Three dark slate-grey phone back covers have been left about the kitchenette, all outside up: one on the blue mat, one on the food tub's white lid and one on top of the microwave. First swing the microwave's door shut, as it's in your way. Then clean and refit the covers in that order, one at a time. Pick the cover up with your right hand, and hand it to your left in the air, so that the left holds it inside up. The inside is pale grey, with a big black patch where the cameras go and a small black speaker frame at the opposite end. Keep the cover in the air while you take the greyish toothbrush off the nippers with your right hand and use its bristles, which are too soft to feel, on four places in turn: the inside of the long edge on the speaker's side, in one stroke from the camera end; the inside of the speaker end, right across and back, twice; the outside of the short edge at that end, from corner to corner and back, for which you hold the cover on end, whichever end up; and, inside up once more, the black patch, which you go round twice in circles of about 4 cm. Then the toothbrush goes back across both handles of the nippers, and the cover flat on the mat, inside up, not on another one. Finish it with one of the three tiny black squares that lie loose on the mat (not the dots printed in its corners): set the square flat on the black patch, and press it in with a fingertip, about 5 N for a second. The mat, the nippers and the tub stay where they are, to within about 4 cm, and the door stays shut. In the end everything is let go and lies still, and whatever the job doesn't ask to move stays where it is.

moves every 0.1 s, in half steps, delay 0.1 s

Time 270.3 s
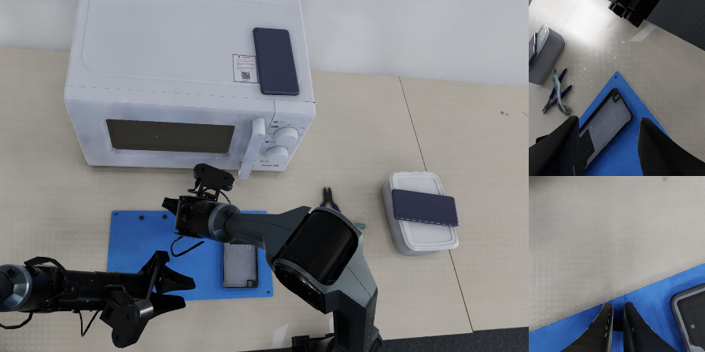C562 R516718332513593535595498469007 L510692286590544507467576444041

R492500501502498504495
R492500501502500504506
R494500501
R494492501
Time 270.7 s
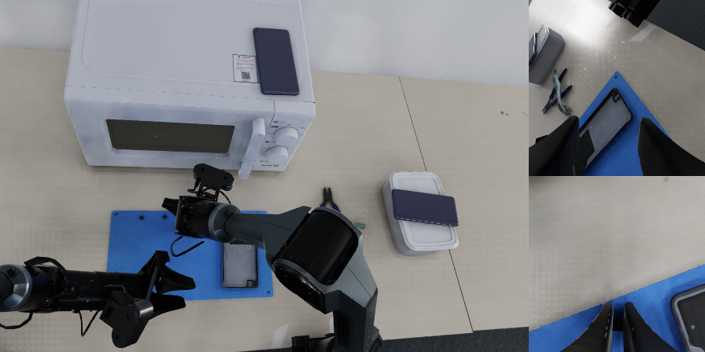C562 R516718332513593535595498470007 L510692286590544507467576444041

R494484499
R507468491502492502500
R520454482502488500500
R551454475500478496500
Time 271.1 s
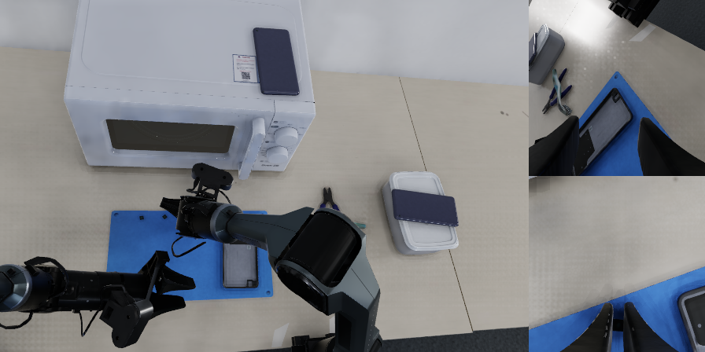C562 R514716332509593536596502473007 L510692286590544507467576444041

R569464477501474494500
R558478484501480494500
R555482494500482496500
R551482495502482496500
